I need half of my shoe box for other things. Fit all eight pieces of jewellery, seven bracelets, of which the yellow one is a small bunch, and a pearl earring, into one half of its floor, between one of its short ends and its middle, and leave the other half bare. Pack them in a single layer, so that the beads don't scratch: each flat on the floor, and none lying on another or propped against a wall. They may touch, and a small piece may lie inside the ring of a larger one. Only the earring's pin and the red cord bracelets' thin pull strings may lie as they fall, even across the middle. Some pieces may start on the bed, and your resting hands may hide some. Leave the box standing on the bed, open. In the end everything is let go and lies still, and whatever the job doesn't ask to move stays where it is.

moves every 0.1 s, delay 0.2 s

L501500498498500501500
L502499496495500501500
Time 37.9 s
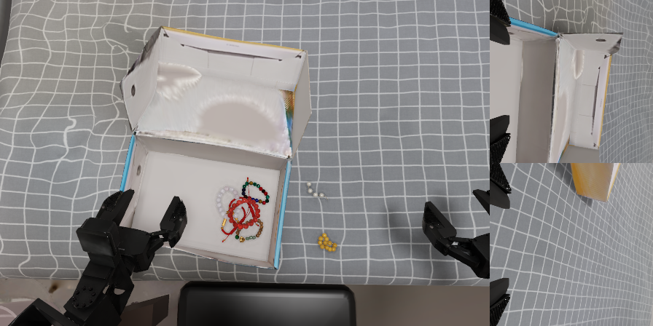C578 R584669274482558579597498523083e579655152 L444669276515557580599497483083e418658158

L506494493491500502460
L507490490487499503460e436485555
L509492479477500506460e394456567
L509491469468500507460e363414585
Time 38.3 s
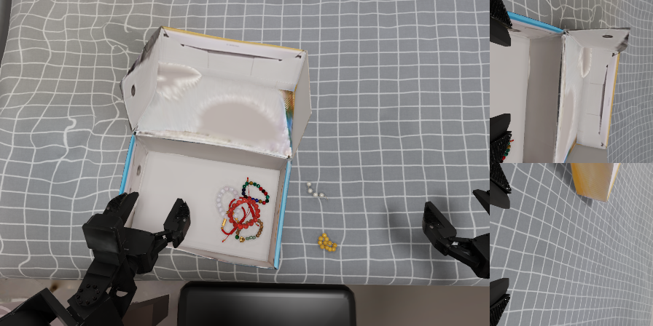C578 R584669274482558579597498523083e579655152 L446669275514563576599498484067e414658169

L505498456458498510474e356372603
L492510446449496516485e381353611
L474520441445492522493e420348604
L462518446447488526500e457359589
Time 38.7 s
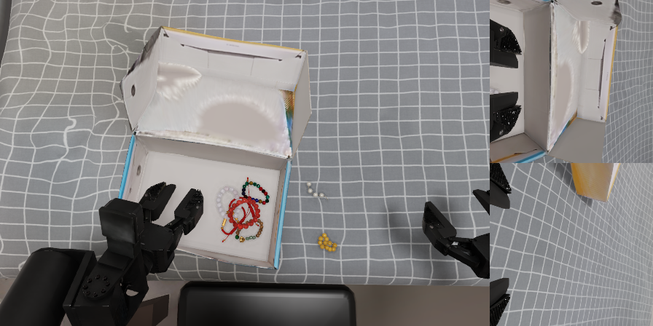C578 R584669274482558579597498523083e579655152 L461660272524571566596492474029e392645187

L458512455453486525500e480374571
L458507461457485524500e494390559
L458503471465485522500e499410543
L463499480473486518500e502430530
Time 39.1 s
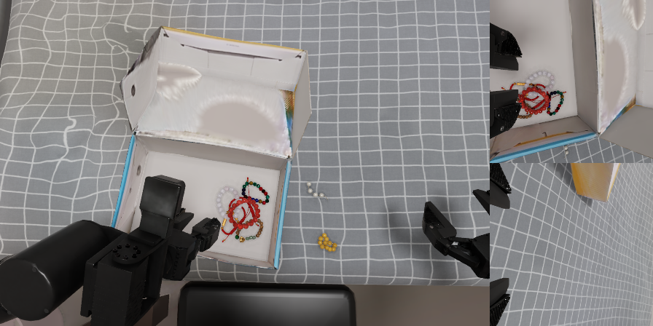C578 R584669274482558579597498523083e579655152 L466663259516593533595494471025e378616214

L471497491484490513500e502453516
L485497500495495506500
L497499501
hold
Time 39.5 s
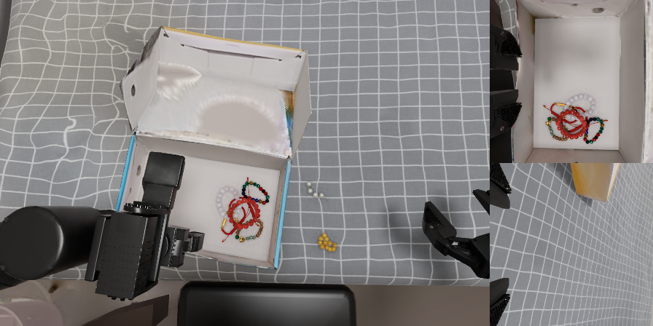C578 R584669274482558579597498523083e579655152 L456664252497600506598504483025e379597224

hold
hold
L503503502500503500500
L506507504500505501500
L513518509500511501500
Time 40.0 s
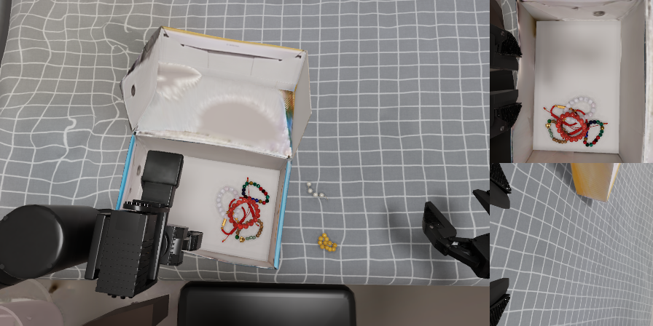C578 R584669274482558579597498523083e579655152 L456664253496600506598505483025e379596225

L520526512499517501500e524496529
L526535514498522502500e536496537
L527539520499525503500
L530542521498526503500
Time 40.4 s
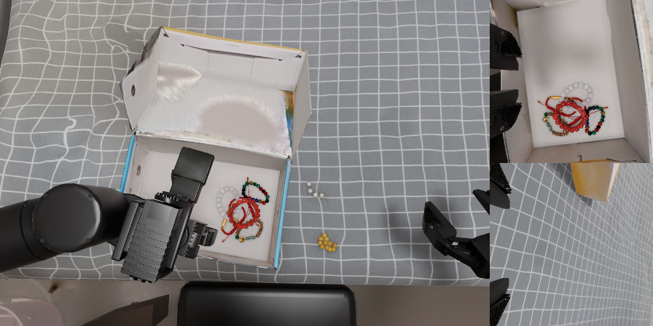C578 R584669274482558579597498523083e579655152 L463672256497600506593505464025e387597233

L531543519498527503500
L528537516498523502500
L523531513499519502500
L516521510499513502500
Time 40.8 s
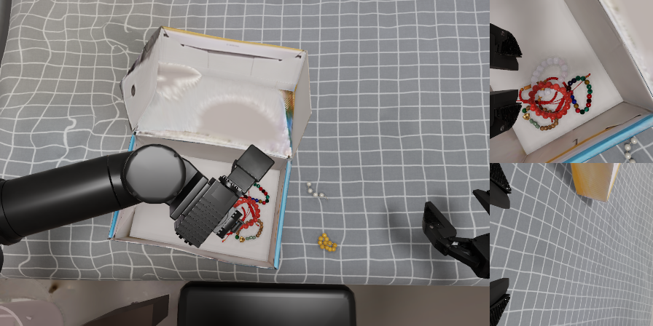C578 R584669274482558579597498523083e579655152 L475688265496600506573507432025e406600247

L511513505499508501500
L505506503500503500500
L502502500
hold
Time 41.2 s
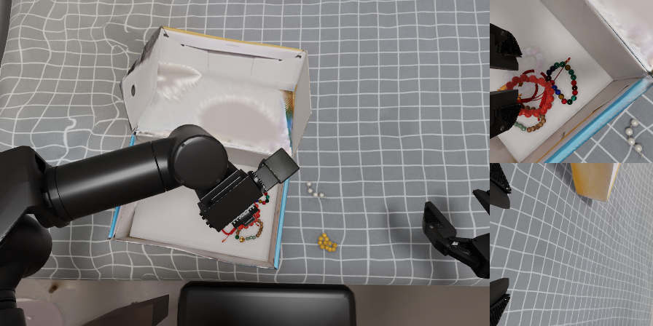C578 R584669274482558579597498523083e579655152 L481695269495600506561507421025e417604251

hold
L503502501500509500500
L505503502499517501500
L509505504499527502500
L511508506499533502500
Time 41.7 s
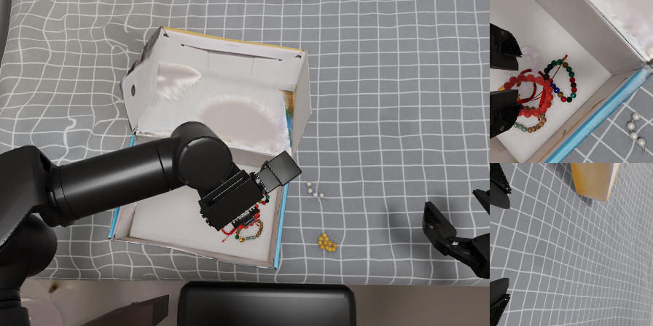C578 R584669274482558579597498523083e579655152 L482696269495600505550507414025e421606252

L511513505499529501500e518503503
L510517505499525501500e511487505
L503519506501517502500
L499519505502509502500
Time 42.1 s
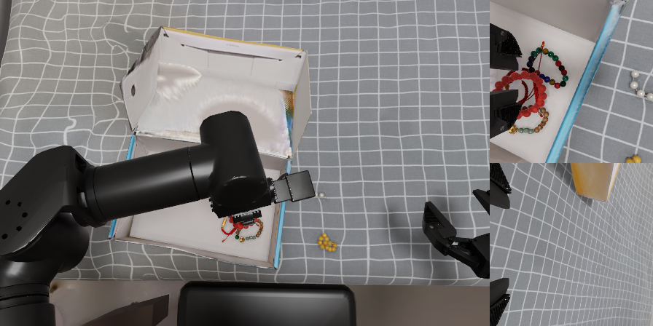C578 R584669274482558579597498523083e579655152 L486701270496600504518505402025e427608253

L497516502501503501500
L499511500e504490503
L499508500e505487503
L497503503
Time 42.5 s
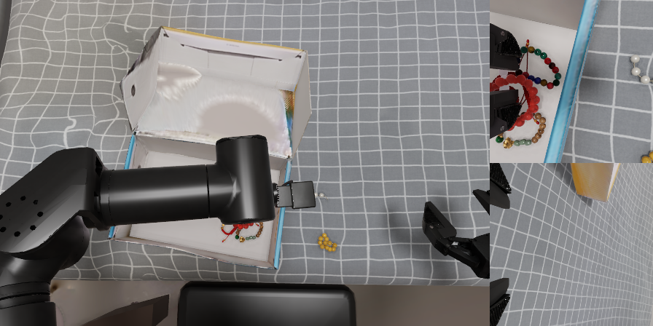C578 R584669274482558579597498523083e579655152 L486708271496600506506506400025e429606253

L497502503500500501475
L499501501500500500475
L500501499500500500483
L500501497499500500487e503491502
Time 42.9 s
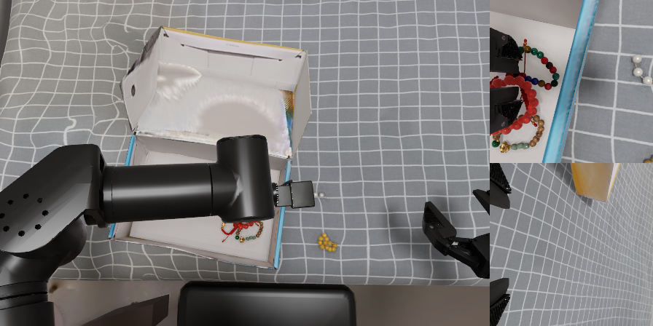C578 R584669274482558579597498523083e579655152 L486709273495600507506507400016e431603254

L500497497499500500487e502487502
L499492498500501500487
L500480499
L501470500
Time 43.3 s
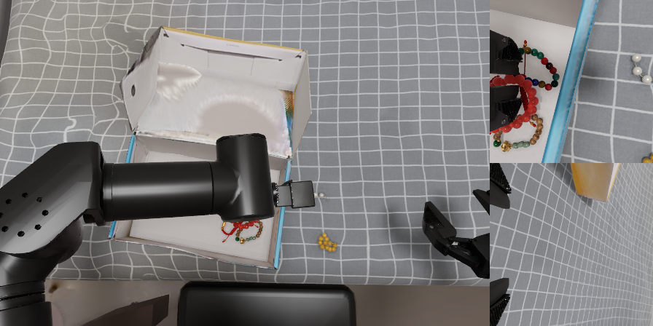C578 R584669274482558579597498523083e579655152 L486708271496600506506506400014e431600255

L502466502
L502466502e500472501
L501474503e502472501
L500481504
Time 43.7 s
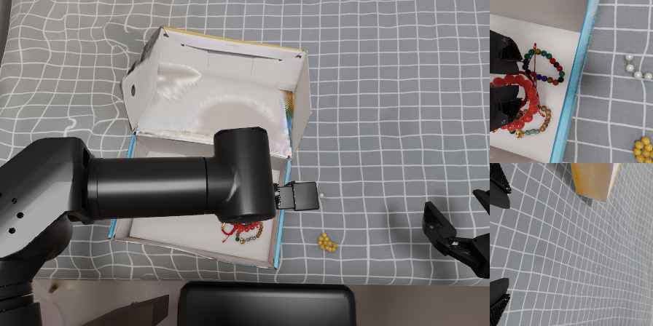C578 R584669274482558579597498523083e579655152 L487698270496600505506505400014e430594255

L500491502
L500496502
L500498502
L500498502
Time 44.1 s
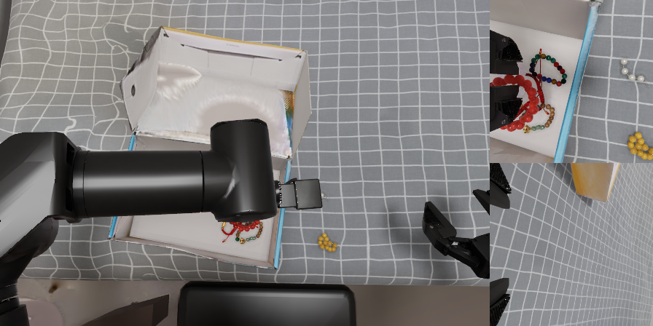C578 R584669274482558579597498523083e579655152 L487692270496600506506506400014e430587255

L500498502
L500498502
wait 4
L495500499499503501490
L490500498499506501490
L477501496499513501490
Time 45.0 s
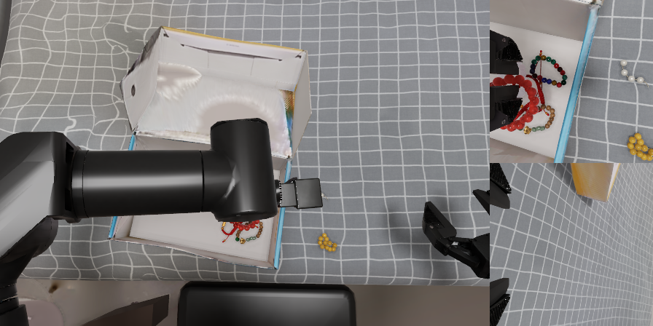C578 R584669274482558579597498523083e579655152 L487691271496600506505506400014e429586255

L467501494499519501490
L455500492499526502490e463469487
L447500491498531503490
L442500490497532503490
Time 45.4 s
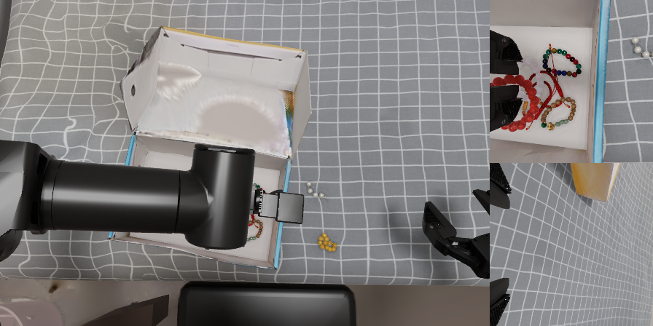C578 R584669274482558579597498523083e579655152 L478691269496600505482504402014e421581253

L441500489497531503490
L441500489497531503490
L441500488497531503490e462478467
L448500490498526502490e467485470
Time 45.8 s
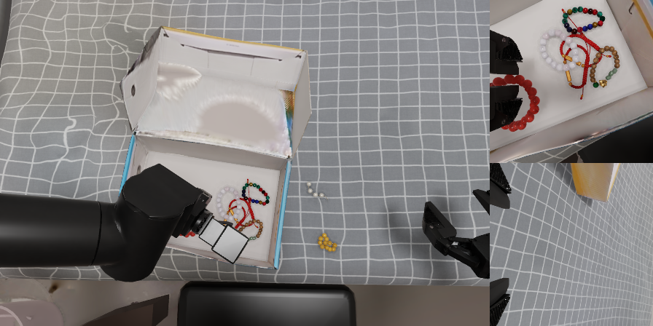C578 R584669274482558579597498523083e579655152 L457691265496600504438500422014e406567244

L457500490497521501490
L470506494498514501490
L478512498499508501490
L489522497499504500490e493518503
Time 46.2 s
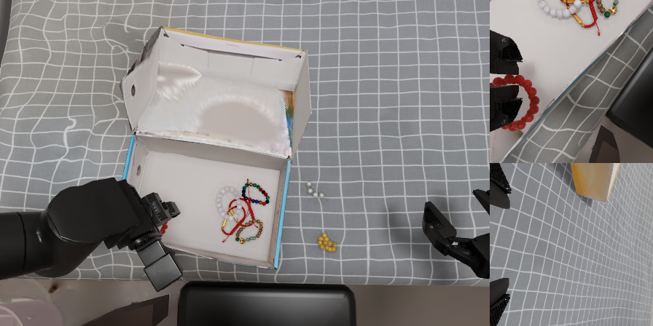C578 R584669274482558579597498523083e579655152 L439691261495600502414496450014e395561234

L495529498e494527508
L499531496
L500529498
L499523498
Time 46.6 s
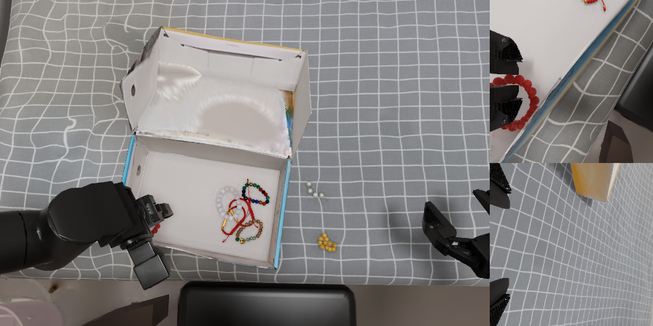C578 R584669274482558579597498523083e579655152 L435699262494600503411496454014e393566235

L500517498
L500511498e496514501
L500507498e494512498
L500504498499499500514
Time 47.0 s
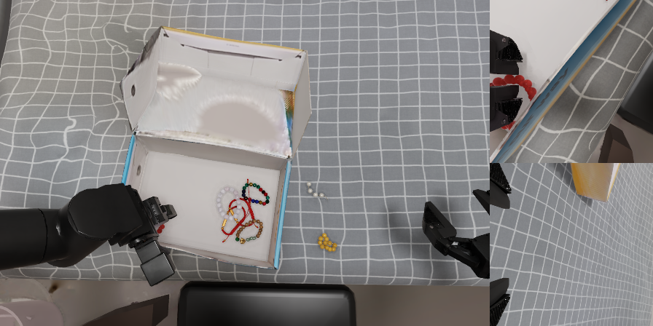C578 R584669274482558579597498523083e579655152 L435707262494600502411496455014e394572238

L500502499500500500510
L499501499500500500508
L500501498
L500502497
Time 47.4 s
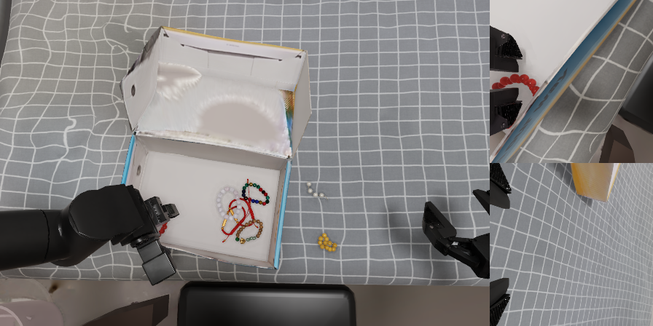C578 R584669274482558579597498523083e579655152 L435708262494600503411496455021e393575238

L499501498
hold
hold
hold
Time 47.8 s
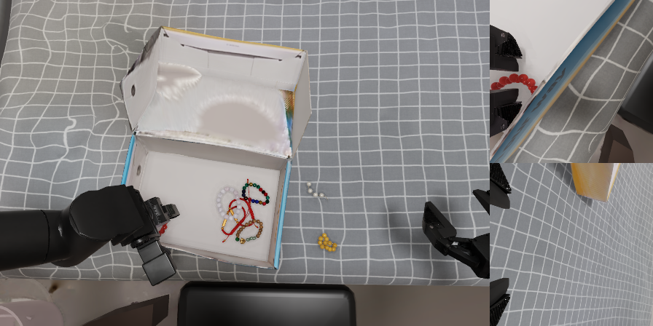C578 R584669274482558579597498523083e579655152 L435709262494600502411496454022e393575238

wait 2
L500496500
L501492500
L502481500
L502472500
L509461503e488483483
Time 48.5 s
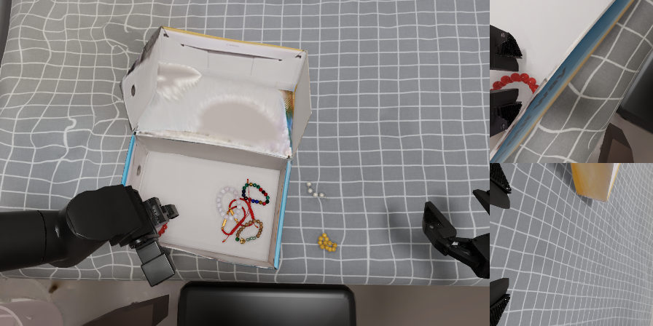C578 R584669274482558579597498523083e579655152 L435706261494600502411495454022e392573237

L515456504e490482483
L532453508502499498500
L543453510503499498500
L556460513504500498500
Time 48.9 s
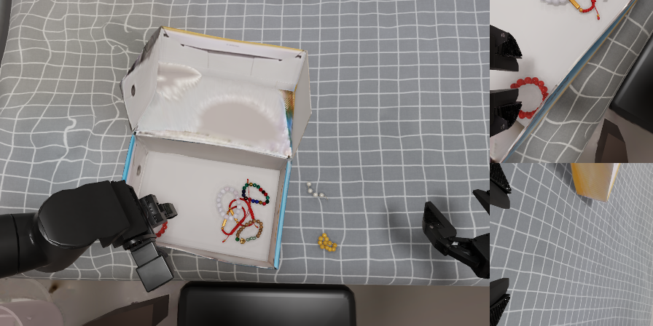C578 R584669274482558579597498523083e579655152 L439691261494600501412495453022e390567232

L564466514504500498500
L567478513503500498500
L566488513503499498500
L565497512502499498500e545514530
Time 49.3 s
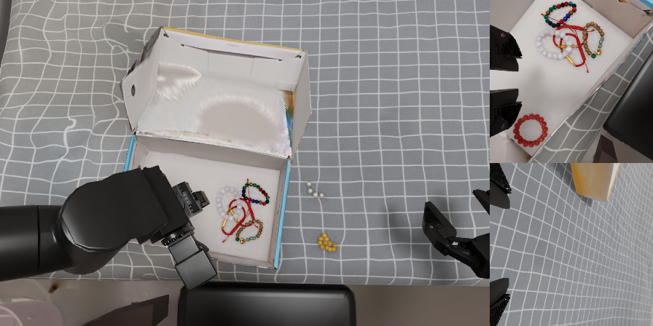C578 R584669274482558579597498523083e579655152 L461676266496600505413499451022e400561238

L566501511502499498500e546519527
L566503510502499498500
L566503509502499498500
L565502510502499498500
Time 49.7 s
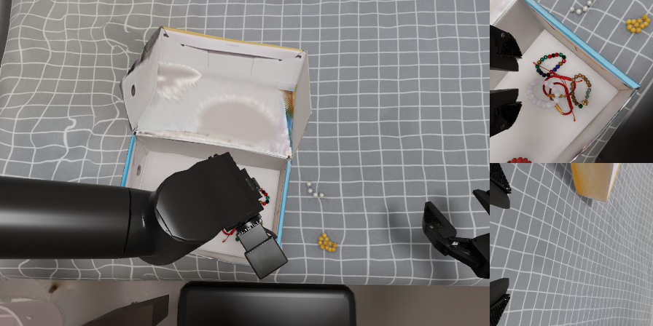C578 R584669274482558579597498523083e579655152 L487675271498600509414503449022e419565248

L565502510502499498500e547528512
L557508510502499498500e540533509
L550515507501499497500
L533527506
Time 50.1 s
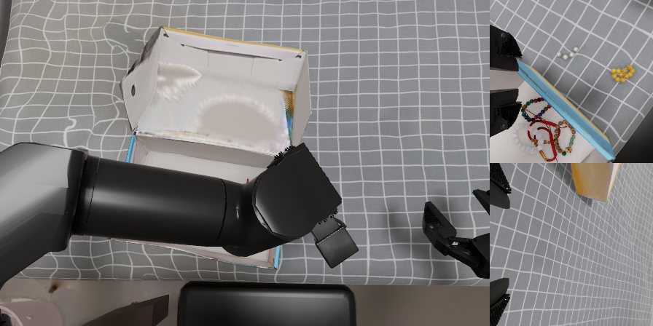C578 R584669274482558579597498523083e579655152 L512676276500599512415506448022e438573254

L522536507
L508542505e507549501
L504543501
L502532498
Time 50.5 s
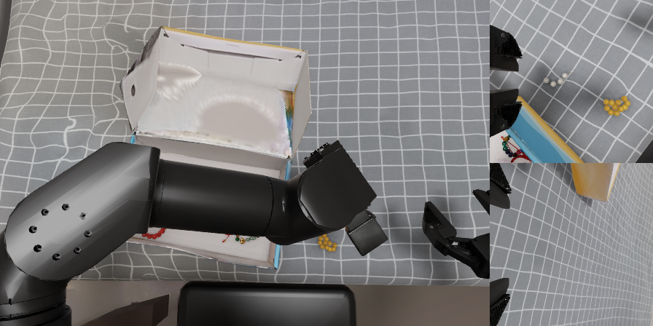C578 R584669274482558579597498523083e579655152 L524689281501599514415509448022e449588255

L501520499
L502509499e499516498
L502503498e499510499
L502500499
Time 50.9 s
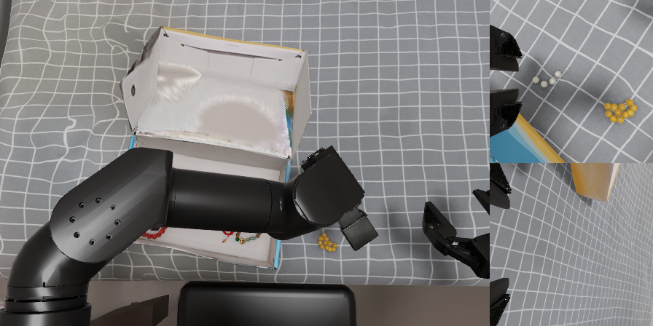C578 R584669274482558579597498523083e579655152 L524698281501599513415508448022e449598255

hold
hold
L501503500500499500500
L501506500
L501506500
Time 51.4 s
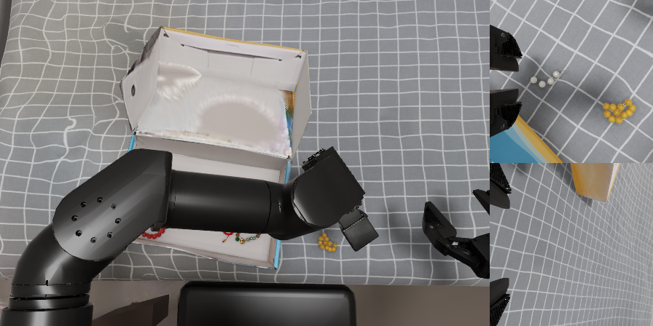C578 R584669274482558579597498523083e579655152 L524698281501599513415508447022e449600255

L500507500e497515498
L500508501500499500500e497518497
L501508499
L501506500
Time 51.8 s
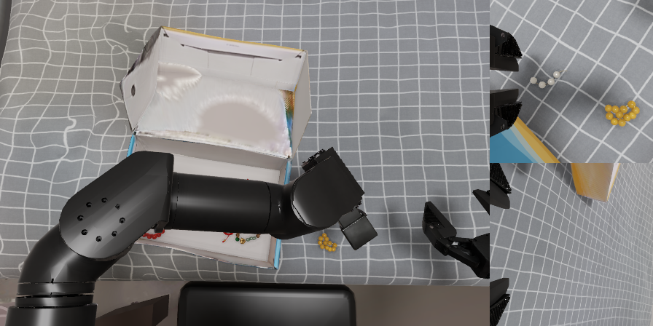C578 R584669274482558579597498523083e579655152 L524700281501599514416508447022e449603254

L501506500
L501506500e498514497
L501507499e498516496
L501508499500499499500
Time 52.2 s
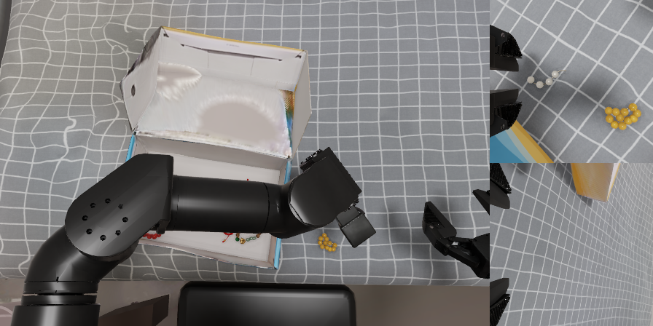C578 R584669274482558579597498523083e579655152 L524703282501599513416508446022e448606254

L501506500
L500506501
L500507501500499500500
L500507500e499514496
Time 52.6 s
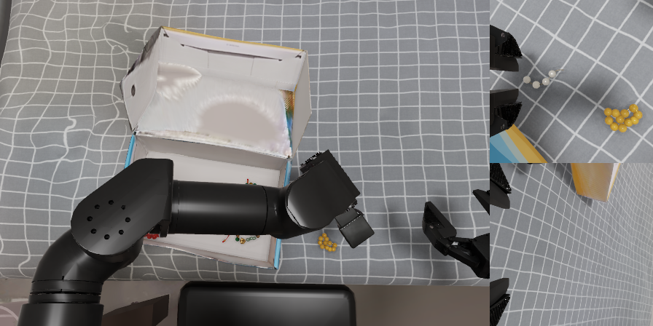C578 R584669274482558579597498523083e579655152 L524705282501599513417509445022e448611252

L501507500e499516495
L501508499
L501506500
L501506500
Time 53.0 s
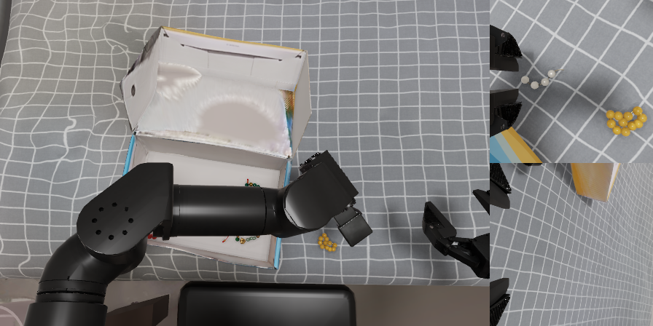C578 R584669274482558579597498523083e579655152 L524708282501599514417508445022e448615251

L501507500
L501507499e501512495
L501507500e500513495
L502508499
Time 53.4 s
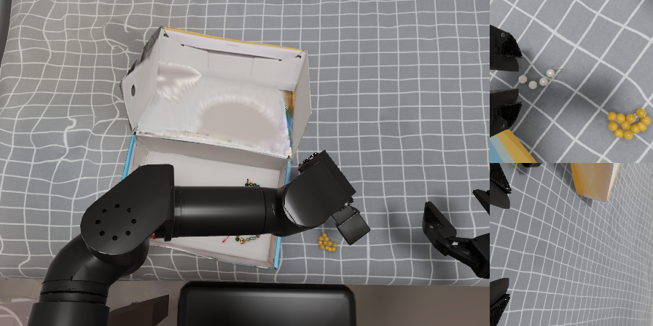C578 R584669274482558579597498523083e579655152 L524711283501599514417508445022e448617250

L501506500
L502504500
L502503499
L501503500e500509496
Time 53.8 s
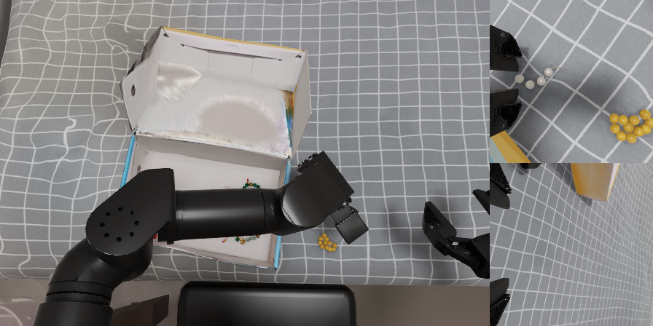C578 R584669274482558579597498523083e579655152 L524713283501599513417508444022e448620249

L501503500e500510495
L501503499
L501503500
L500503500
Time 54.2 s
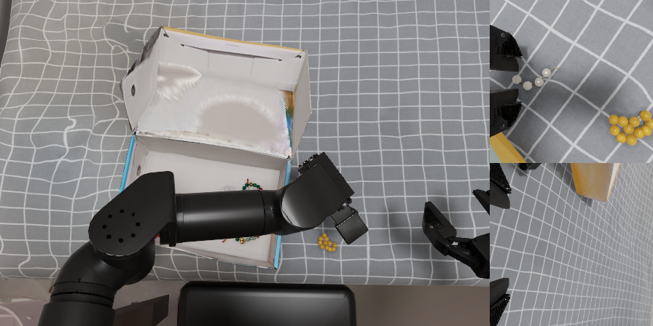C578 R584669274482558579597498523083e579655152 L524714283501599514417509445022e448622248

L500500500
hold
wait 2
L500500500500500500484
L500500500500500500484
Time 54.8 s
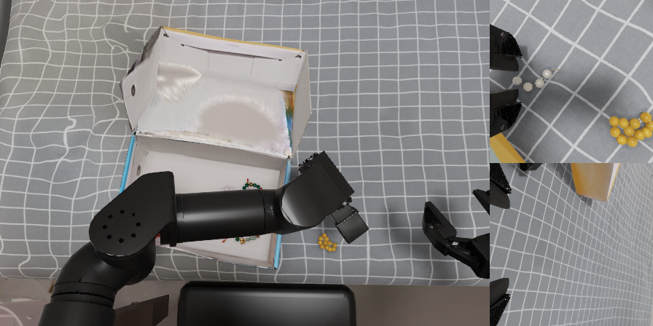C578 R584669274482558579597498523083e579655152 L525714283501599513417509445023e448622248

L500500500500500500488
hold
L500496499
L500492499e496504499
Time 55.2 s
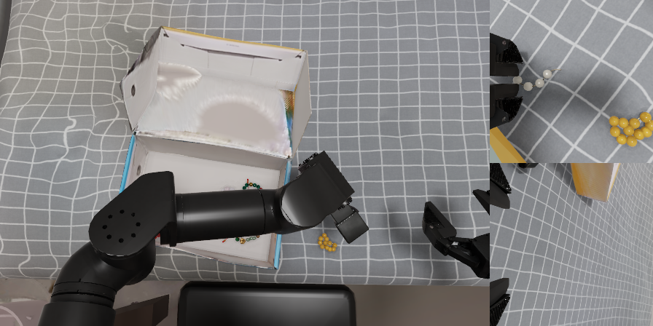C578 R584669274482558579597498523083e579655152 L525714283501599513417509445009e448623248

L500480498e493500501
L501471496
L502462496
L501458499
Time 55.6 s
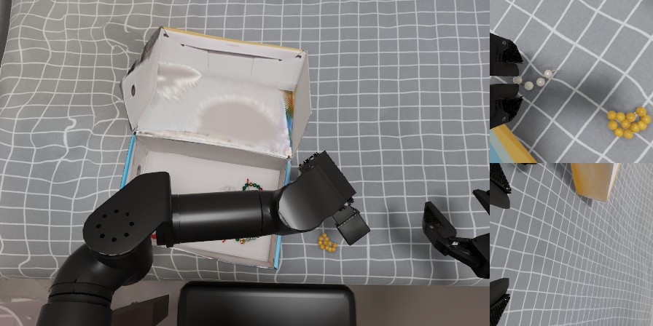C578 R584669274482558579597498523083e579655152 L524709282501599513417508445009e446622248

L502468499
L502479500
L500490500
L500495502
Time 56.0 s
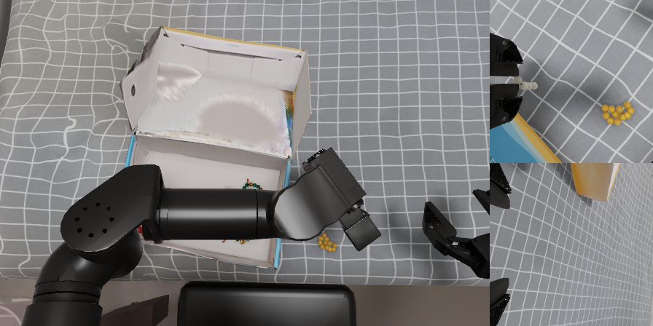C578 R584669274482558579597498523083e579655152 L524696280501599513417508445009e444617250

L500498501
L500498501
L500498501
L500498501
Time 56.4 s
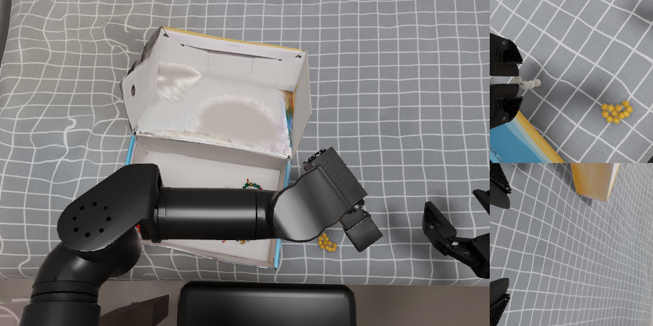C578 R584669274482558579597498523083e579655152 L524695280501599513417508445009e443617251

L500498501
hold
hold
hold
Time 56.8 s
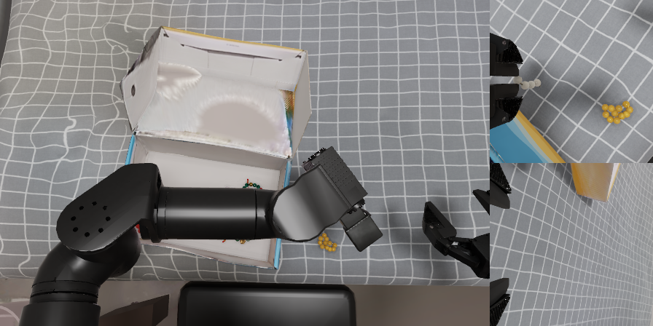C578 R584669274482558579597498523083e579655152 L524694281501599513417508445009e443616251

hold
L500494499
L500489498
L501476497
L500465496
L501451496
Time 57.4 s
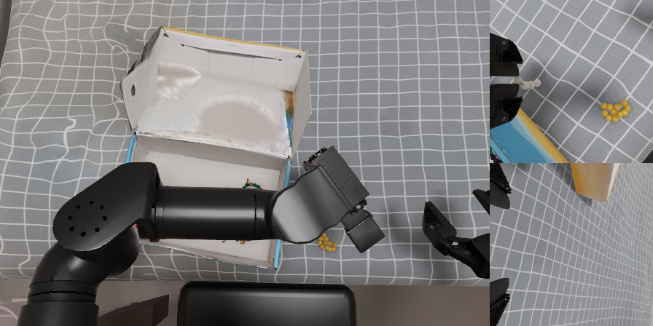C578 R584669274482558579597498523083e579655152 L524691280501599513417508445009e443615252

L501444495
L496448495
L490455495e487465506
L474470496500502500500e473466504
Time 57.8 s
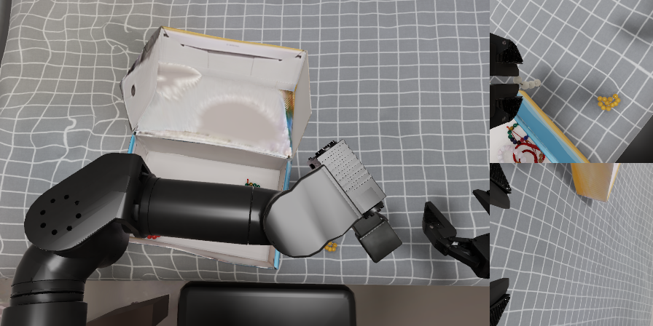C578 R584669274482558579597498523083e579655152 L523672277501599513417508445009e440606254

L461479498500504501500
L446491497499504503500
L440495495499504502500
L436497495499504502500e439482482
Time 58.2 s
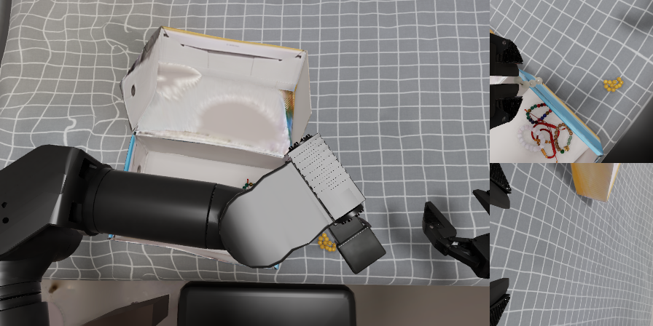C578 R584669274482558579597498523083e579655152 L511661275501599512415507447009e428596254

L436497495498504502500e441479477
L435507497499504502500
L435519497499504502500
L433532495497504502500
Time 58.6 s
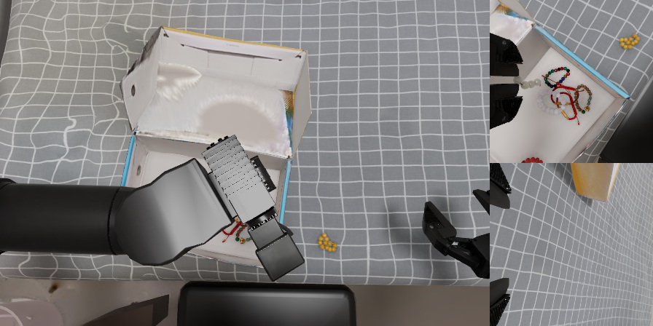C578 R584669274482558579597498523083e579655152 L485660273499600510412504453009e405591247

L434538495497504502500
L441545495497503502500
L449549496498503502500
L464554497498502502500
